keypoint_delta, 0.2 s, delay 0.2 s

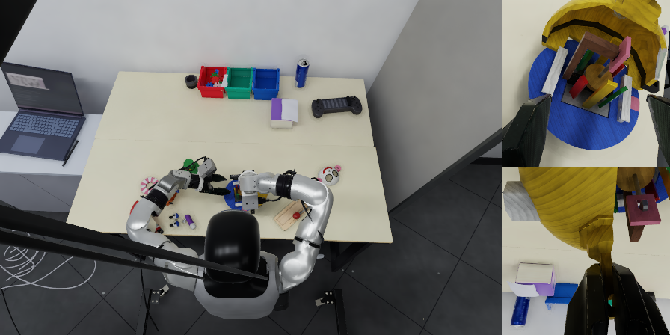R -26 896 430, -3 87 50, -100 0 -7, 6. L -110 939 425, 86 50 9, 31 -37 -88, 64. Camera 1058, -2 88 47, 100 2 0

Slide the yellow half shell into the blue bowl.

R509501499497500499509500500 L500500500500500500500500500
